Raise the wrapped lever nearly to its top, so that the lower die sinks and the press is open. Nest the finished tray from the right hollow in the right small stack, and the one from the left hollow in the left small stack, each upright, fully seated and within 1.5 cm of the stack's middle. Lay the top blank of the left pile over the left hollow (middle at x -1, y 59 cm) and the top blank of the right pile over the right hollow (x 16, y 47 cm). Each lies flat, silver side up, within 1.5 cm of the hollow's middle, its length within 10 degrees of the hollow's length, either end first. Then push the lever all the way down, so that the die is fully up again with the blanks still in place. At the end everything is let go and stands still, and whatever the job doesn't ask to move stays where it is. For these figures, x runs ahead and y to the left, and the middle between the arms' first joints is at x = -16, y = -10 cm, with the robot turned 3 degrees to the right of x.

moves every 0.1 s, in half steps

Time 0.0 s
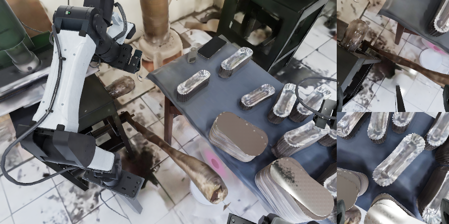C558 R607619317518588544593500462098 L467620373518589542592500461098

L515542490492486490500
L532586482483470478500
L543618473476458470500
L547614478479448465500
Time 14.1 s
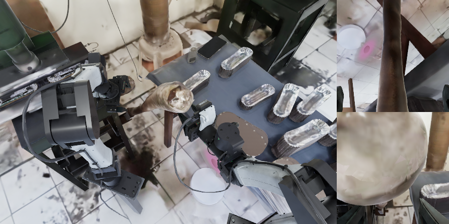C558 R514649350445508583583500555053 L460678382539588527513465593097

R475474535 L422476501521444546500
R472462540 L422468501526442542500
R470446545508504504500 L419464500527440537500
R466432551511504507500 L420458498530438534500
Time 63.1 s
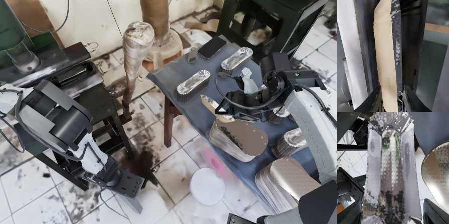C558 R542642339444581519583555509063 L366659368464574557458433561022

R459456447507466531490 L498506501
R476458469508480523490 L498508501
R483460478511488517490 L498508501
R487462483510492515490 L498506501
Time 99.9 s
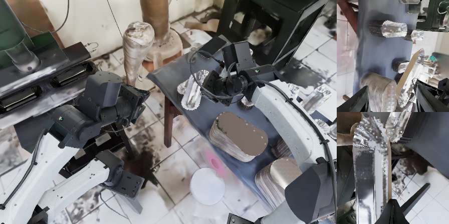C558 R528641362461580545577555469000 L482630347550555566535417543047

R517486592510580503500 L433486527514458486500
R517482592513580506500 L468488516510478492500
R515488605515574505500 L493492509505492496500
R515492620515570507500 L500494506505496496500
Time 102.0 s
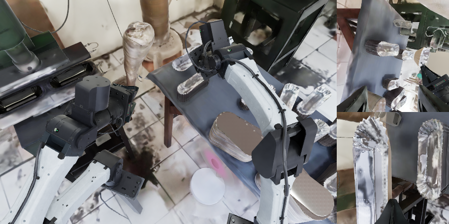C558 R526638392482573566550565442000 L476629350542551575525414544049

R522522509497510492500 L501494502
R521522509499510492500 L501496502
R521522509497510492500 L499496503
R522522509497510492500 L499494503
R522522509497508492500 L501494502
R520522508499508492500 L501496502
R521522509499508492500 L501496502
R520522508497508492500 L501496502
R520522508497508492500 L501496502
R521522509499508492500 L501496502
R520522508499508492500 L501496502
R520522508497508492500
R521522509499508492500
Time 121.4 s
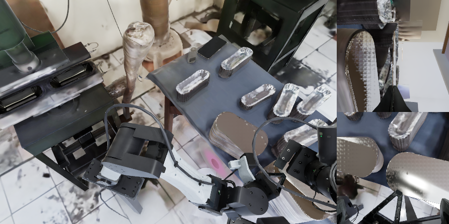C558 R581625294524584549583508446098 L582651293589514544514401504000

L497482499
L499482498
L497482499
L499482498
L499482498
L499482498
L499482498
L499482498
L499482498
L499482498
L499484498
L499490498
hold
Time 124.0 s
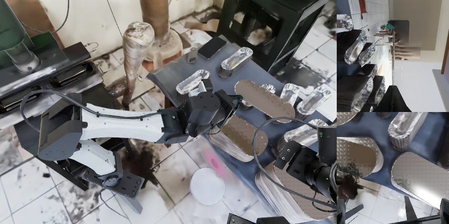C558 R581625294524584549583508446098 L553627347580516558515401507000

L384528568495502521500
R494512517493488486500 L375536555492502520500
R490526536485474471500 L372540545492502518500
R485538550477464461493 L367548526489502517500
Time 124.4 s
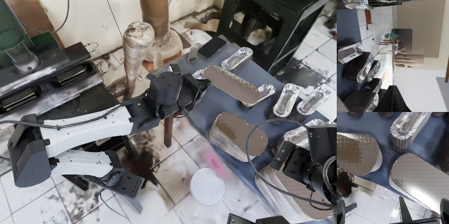C558 R580627296526584547588499453096 L529625360576519563518402508000

R488540560475462456493 L366554513489502517500
R486534561478460453491 L366564494487502516500
R484532559480458452495 L367572481486502514500
R477530553482458451493 L375588461485502510500
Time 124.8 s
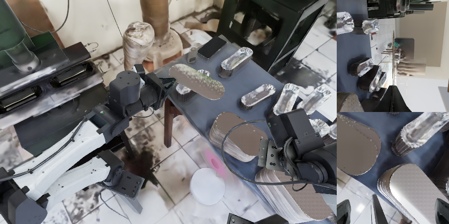C558 R577634304535584541593473475086 L503627362570520568518402510000

R474532550483458453495 L382598446484502508500
R469532543481458454493 L393608441481498505500
R469532537481458454495 L398608442481492501500
R465530532480456452493 L396594479479480501500
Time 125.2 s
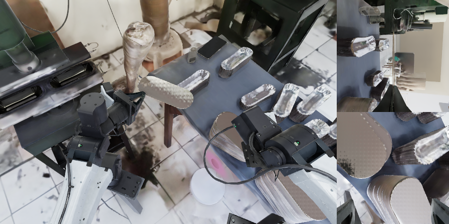C558 R571641310545580540587451501078 L479637356558520579517402513000

R463534527480456452500 L395572509479472501500
R460534519478458451494 L391544521482468498500
R459534515478458451500 L386526521490466495500
R457534511478458451493 L380512515500462494500
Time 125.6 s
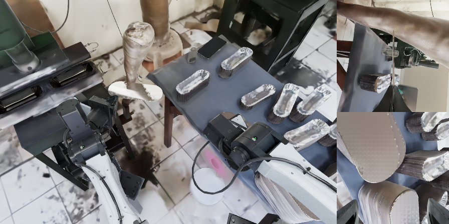C558 R563647313553574542570434527070 L455645361530528591510404526000

R460536506478458451495 L383500511508462497500
R475522503484470463500 L410498510511470500500
R490510502492484477500 L435498513513478501500
R503500501498494488500 L446506516511480502500
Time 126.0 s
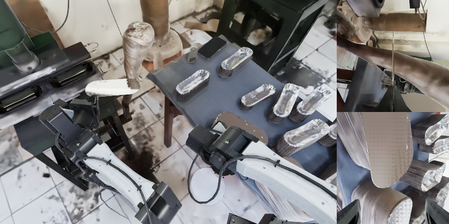C558 R559650314557569545555427541067 L440645362511524596505403524000

R504498499498496490500 L442508517510478498500
R504500499497496492500 L434506512512472498500
R501502497497496492500 L429506509512468498500
R501502497497496492500 L429506505512466498500
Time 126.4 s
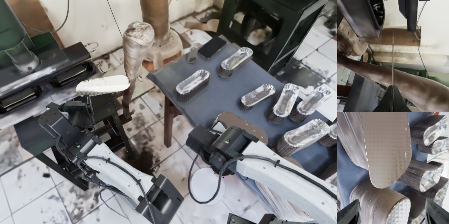C558 R559650314557568545554427541067 L431646363499520598502402520000

R501502497498498494500 L431502504514466497500
R503502497498498494500 L433500503514468497500
R503502497498498494500 L435500503514470497500
R503502497498498494500 L439500501514472497500
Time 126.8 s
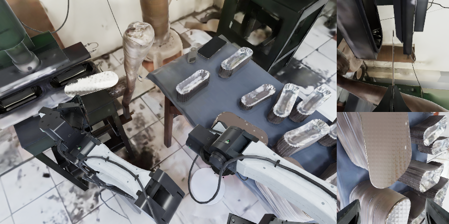C558 R559650315557568545554427541067 L423646363485514598499401514000

R503502497498498494500 L443500502514472497500
R503502497498498494500 L445498501515474499500
R501502497498498494500 L445498501515474499500
R501500497498498494500 L452500509511480500500
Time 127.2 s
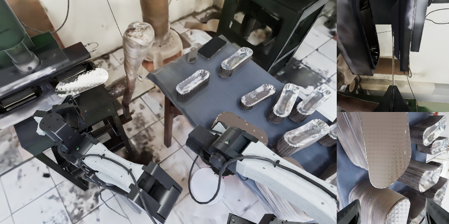C558 R559650315558568546553426541067 L416646364475510596497400509000

L459502515509486501500
L467500521507490502500
R501502497 L472502523507494502500
R501502497 L474500527507494502500
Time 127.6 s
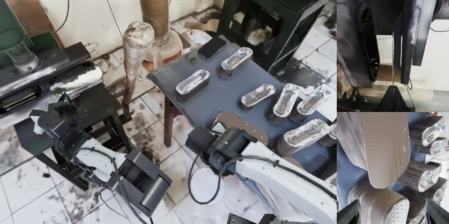C558 R559650315558567546553426542067 L411648367471510595495400509000

R501502497 L472500529508494504500
R503502497 L471498532508496504500
R503502497 L469492533508496505500
R503500497 L467484538509496507500
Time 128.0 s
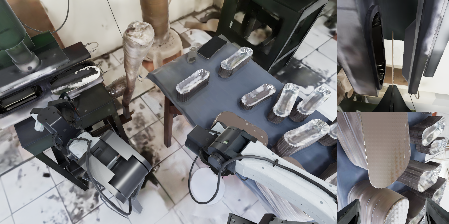C558 R559650315558567546552426542067 L408652371471513595492401511000

R501500497 L465478545512496508500
L460472553512496510500
L454476555512496508500
L454480555512496508500
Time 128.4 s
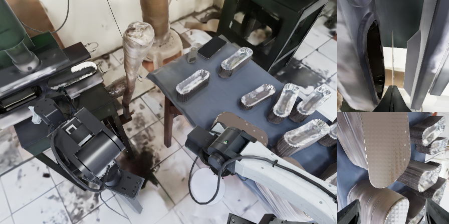C558 R559650314559567546552426542067 L402653380471513595493401511000

L458484554511496507500
L473502536510496505500
L484514519508496505500
L492524507508496504500
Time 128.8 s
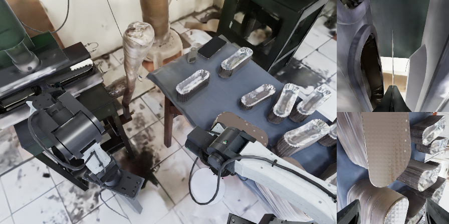C558 R559650314559567545551426543067 L398655385470511595495401509000

L497530503508498504500
L502522499507498502500
L503510497507498502500
L503496497507498502500
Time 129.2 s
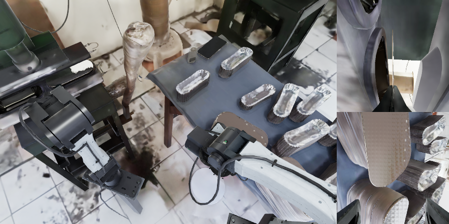C558 R559650314559567545551426543067 L397658386470509595496400508000

L503498497
L505506496
L505508496
L505510496
L505510496
L505510496
L505510496
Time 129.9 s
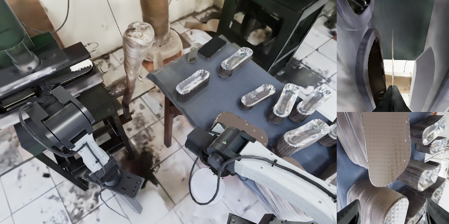C558 R559650314559567545551426543067 L397657386469507595497400506000

L505510496
L504510499
L504510499
L504510499
L504510499
L504512499
L504512499
L504512499
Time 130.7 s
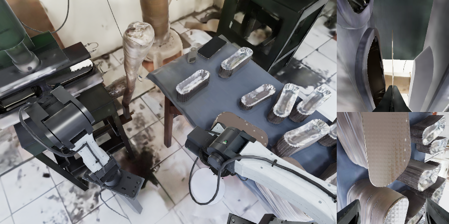C558 R559650314559567545551426543067 L397657386469506595497400506000

L504512499
L504512499
L504512499
L503512497
L503512497
L502510499
L502508499
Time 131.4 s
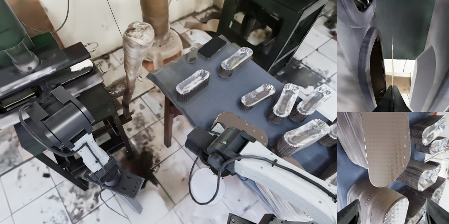C558 R559650314559567545552426543067 L397657386469507595496400506000

L502508499
L502508499
L502506499
R504526505510500488500 L505508502
R507550508520500473500 L509510507499502498500
R512574510529500464500 L508512505
R514578516537502461500 L505512502
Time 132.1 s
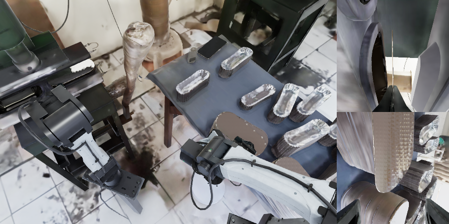C558 R560658314568554549539416539067 L398658387470507595496400506000

R520552527539502468500 L502510499
R525530533539500477500 L502510499
R527508533533500486500 L501528497495500498500
R530500529527500488500 L503546497490500495500
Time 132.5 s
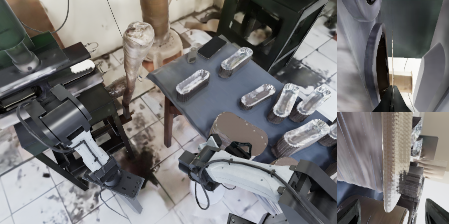C558 R563664318573537557527407526067 L398660387470508595496400507000

R522498520517500489500 L503546497488500496520
R516500509508500493500 L503536497489500498520
R511502502502498493500 L504532494490500495535
R513504500500500494500 L504546494485500488521
